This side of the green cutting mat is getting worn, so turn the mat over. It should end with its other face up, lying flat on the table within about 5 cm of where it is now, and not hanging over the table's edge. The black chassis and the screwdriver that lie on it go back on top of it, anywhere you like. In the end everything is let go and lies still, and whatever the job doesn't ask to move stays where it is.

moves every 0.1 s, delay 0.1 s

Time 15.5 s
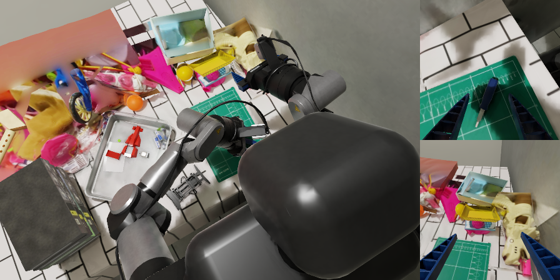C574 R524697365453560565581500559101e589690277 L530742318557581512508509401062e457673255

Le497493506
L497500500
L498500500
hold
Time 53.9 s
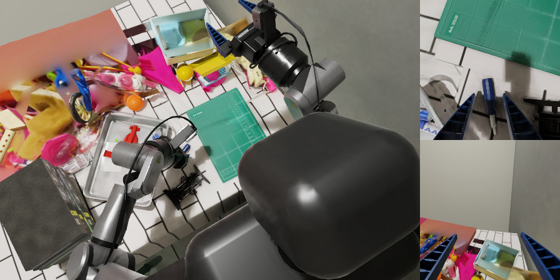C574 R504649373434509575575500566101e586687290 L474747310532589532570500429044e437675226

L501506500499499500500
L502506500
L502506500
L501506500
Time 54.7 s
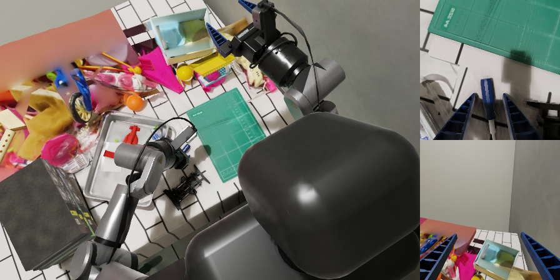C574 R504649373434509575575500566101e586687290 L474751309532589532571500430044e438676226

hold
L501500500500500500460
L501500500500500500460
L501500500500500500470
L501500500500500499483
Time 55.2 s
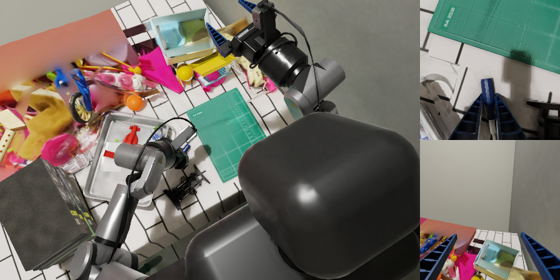C574 R504649373434509575575500566101e586687290 L474751309532589532571500430018e438676226

L501500500500500499483
L500500500500500500483
hold
hold
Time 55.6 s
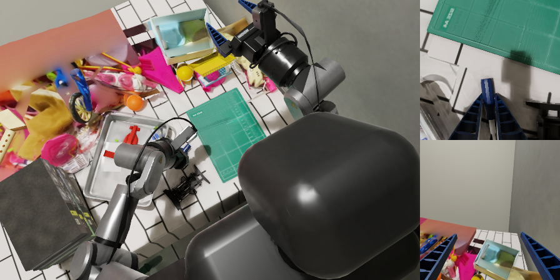C574 R504649373434509575575500566101e586687290 L474751309532589532571500429018e438676226

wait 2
L501484500
L501467500
L511464514501497500490
L522471525501495500490
L531484529502497500490
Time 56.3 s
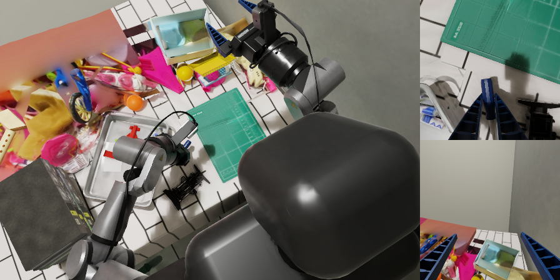C574 R504649373434509575575500566101e586687290 L477741312531590532574499432018e437674229

L529495528501497500490
L525501523500496500490
L525500523500496500490e514497526
L526501524500497500490e515495527
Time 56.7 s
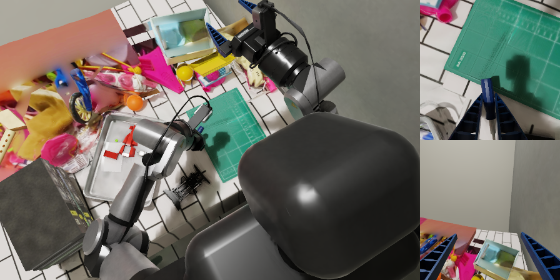C574 R504649373434509575575500566101e586687290 L487739323529589535578499437018e444676239

L524500524501498500490
L524504523500497500490
L522508521500496500490
L520508518500497500490
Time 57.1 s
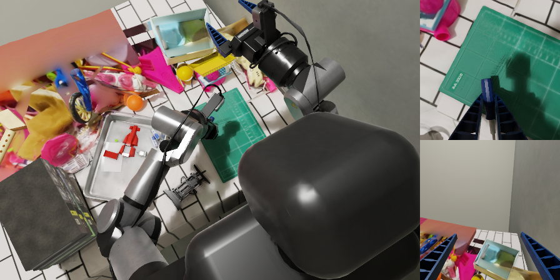C574 R504649373434509575575500566101e586687290 L497740332527589536581500441018e451675249

L513506513e509493514
L506508507e502494509
L501511503
L500512500
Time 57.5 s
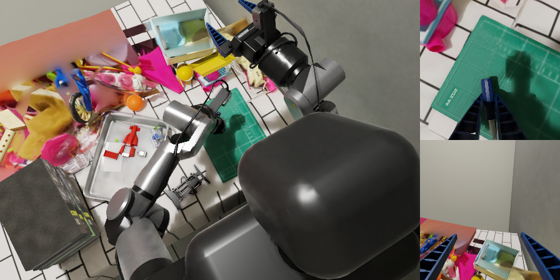C574 R504649373434509575575500566101e586687290 L501744337526589537582500443018e456673254

L502509501
L501508500
L500507500e496496503
L501506500e495495503
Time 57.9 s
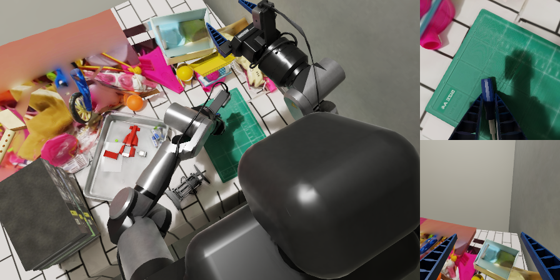C574 R504649373434509575575500566101e586687290 L502748337526589537582499443018e457674254

L498505501501499500490
L499505501
L498506500
L499504500e497495504
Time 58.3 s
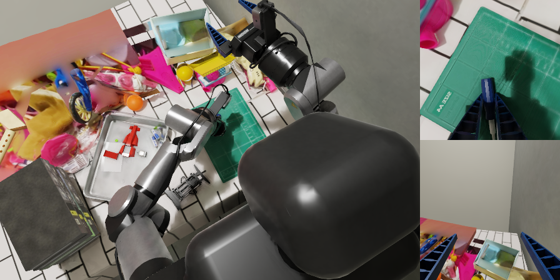C574 R504649373434509575575500566101e586687290 L502750337526589538582500443018e456673255

Le497495504
hold
L498500500
L498500500
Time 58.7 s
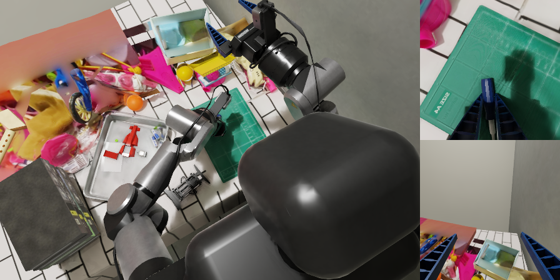C574 R504649373434509575575500566101e586687290 L502750337527589538582499443018e456672255

L498500500
L497500500
L497500500
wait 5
L500500500499500501540
L500500500499500501540
L502499501500500500537
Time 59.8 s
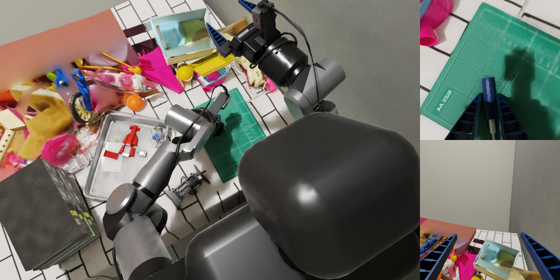C574 R504649373434509575575500566101e586687290 L501750337526589537582500443034e455672255

L503499500500500499518
L503500500500500499505
L502500500
L502500501
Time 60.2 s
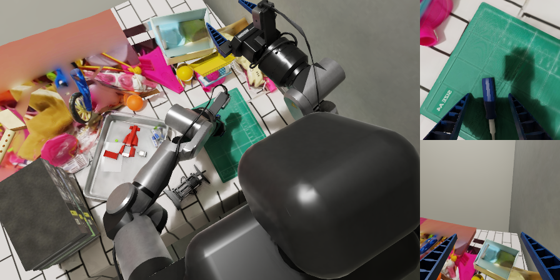C574 R504649373434509575575500566101e586687290 L501750337526589537582500443062e455672256

L502500501
L502499500
L503499500
L501480497
L497462493
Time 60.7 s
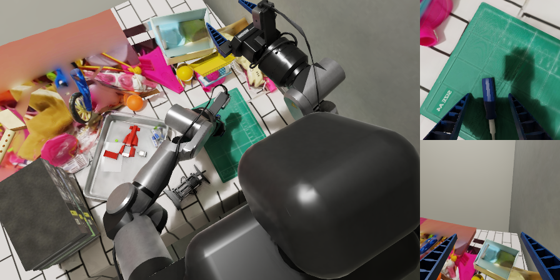C574 R504649373434509575575500566101e586687290 L501749336526590536582499443062e454671255

L491468485502502499500
L487483475503504498500
L484493467501504498500
L491495479501503499500
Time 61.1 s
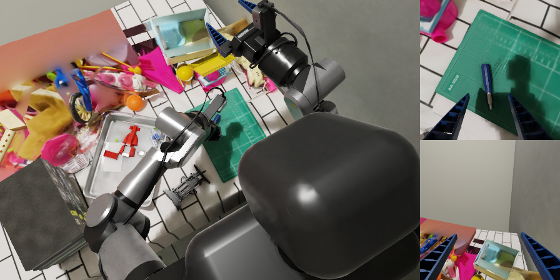C574 R504649373434509575575500566101e586687290 L497739328528588537580500440062e445670249

L491498479501503499500
L488499472502504498500
L483501467501503498500
L490500478501502498500
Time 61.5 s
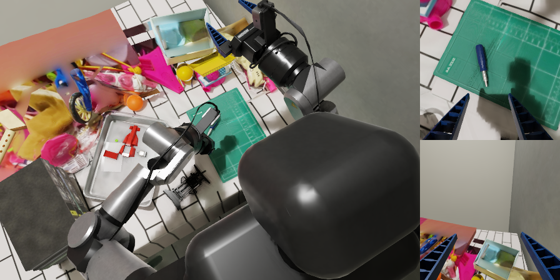C574 R504649373434509575575500566101e586687290 L492738318531587538577500436062e437669238

L491499479501503498500
L488498473502504498500
L483500467502504499500
L490500477
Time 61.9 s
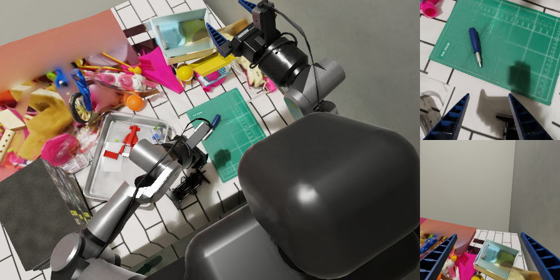C574 R504649373434509575575500566101e586687290 L487738307535586538574500433062e430667227

L490500477501502498500
L488498473502504497500
L483501466501504498500e489489464
L490500478e495494475
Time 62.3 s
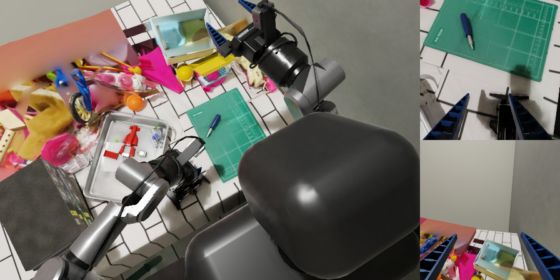C574 R504649373434509575575500566101e586687290 L482738296539584538570500429062e425663216

L490502478500501499500
L488502474502503498500
L486504471501503499500
L489503477
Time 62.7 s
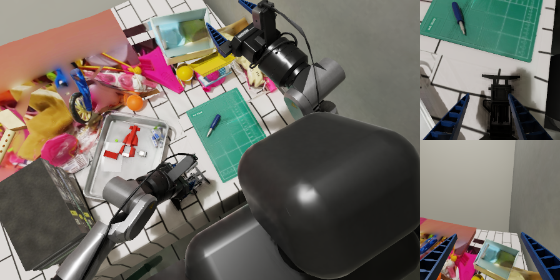C574 R504649373434509575575500566101e586687290 L477739286541583537567500426062e423659206

L493504483500501499500
L494505485
L494506487500501499500
L495505489
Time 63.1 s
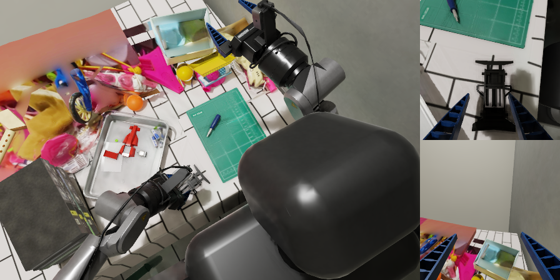C574 R504649373434509575575500566101e586687290 L474740279543583537566500424062e421654200

L496504492
L497503493
L498503495
L498503495
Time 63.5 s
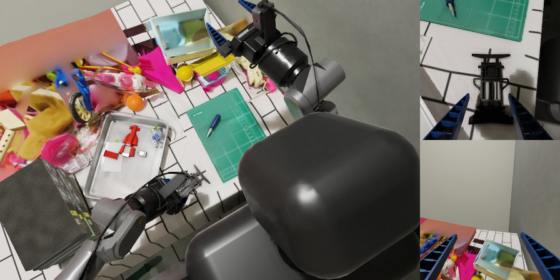C574 R504649373434509575575500566101e586687290 L473741276543582537565499424062e421653197

L498502495501500499500
L498502495
L498503495
L499502497
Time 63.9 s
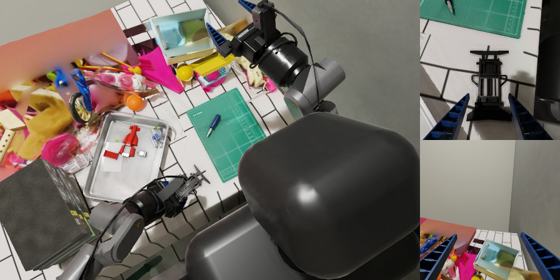C574 R504649373434509575575500566101e586687290 L472742274544582537565500424062e421652196

hold
hold
hold
L500507500
L500512500
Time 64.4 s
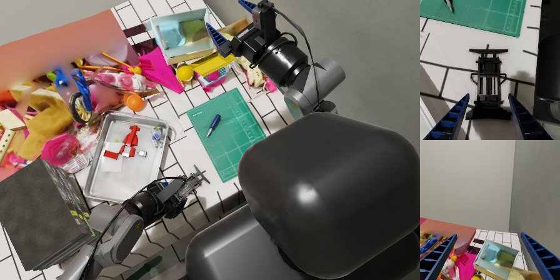C574 R504649373434509575575500566101e586687290 L472743274544582537565500424062e421652196

L502512500
L502506501
L502505501
L501506501
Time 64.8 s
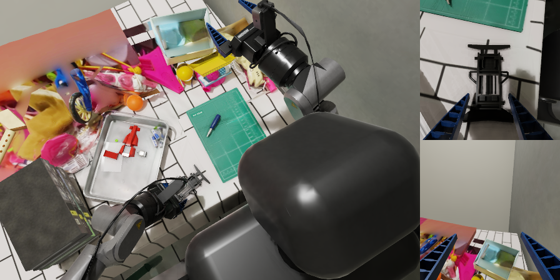C574 R504649373434509575575500566101e586687290 L471747273544582537565500424062e422654196

L501506500
L502505500
L502505501
L502505501
